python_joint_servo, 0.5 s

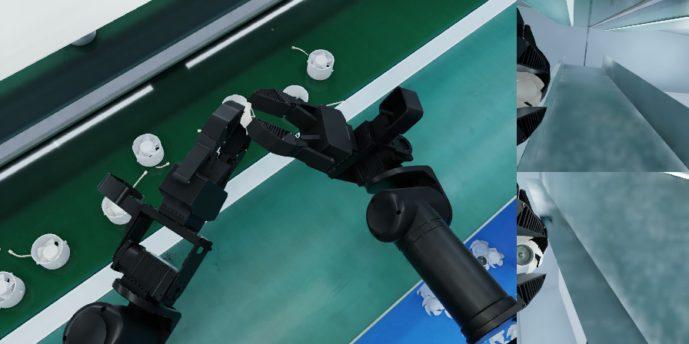R joints -30 -13 33 -63 -58 -16 74, 496 10 242, 8 84 54, 99 -1 -12, 39. L joints 1 20 -21 -113 117 10 -4, 500 30 231, 78 -57 27, -12 29 95, 37. Camera 148 37 768, 45 -4 -89, -9 -100 0
right.servo_j([-0.523, -0.231, 0.579, -1.106, -1.018, -0.274, 1.284])
right.gripper.move(0.039)
left.servo_j([0.009, 0.354, -0.375, -1.967, 2.044, 0.183, -0.073])
left.gripper.move(0.037)

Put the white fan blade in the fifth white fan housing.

right.servo_j([-0.519, -0.237, 0.578, -1.115, -1.020, -0.272, 1.281])
right.gripper.move(0.061)
left.servo_j([0.009, 0.355, -0.375, -1.966, 2.045, 0.185, -0.074])
left.gripper.move(0.031)
